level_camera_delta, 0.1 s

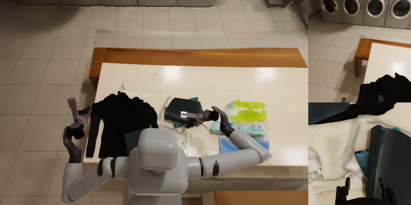R 257 1260 517, -42 89 19, 12 -15 98, 58. L -472 1115 554, -23 52 82, 96 0 27, 71. Camera 1406, 1 88 47, 100 -1 0

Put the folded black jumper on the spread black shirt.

R503499508501503501501 L500500500500500500500
